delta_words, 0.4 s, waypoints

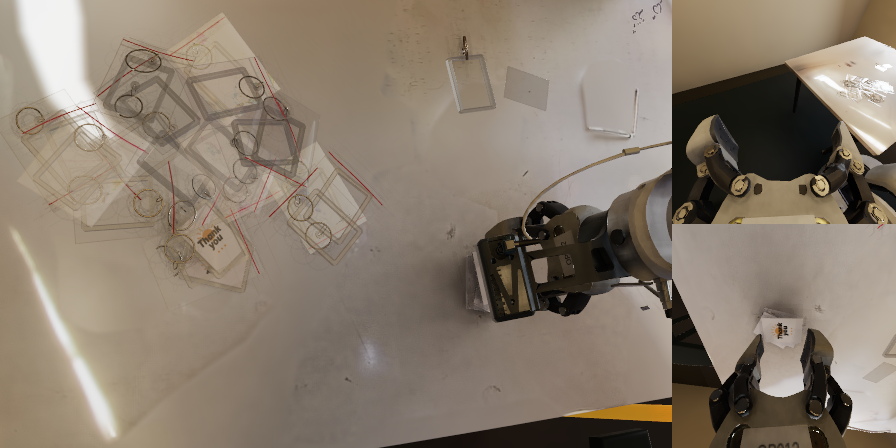R 428 674 113, -21 97 -7, -19 2 98, 54. L -435 402 30, 34 26 90, 94 -1 -35, 126. Camera 708, 34 92 20, 94 -35 0

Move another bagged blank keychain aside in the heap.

R left 64 up 11 near 2 tipnear 1 cw 19 tipright 4 open 28
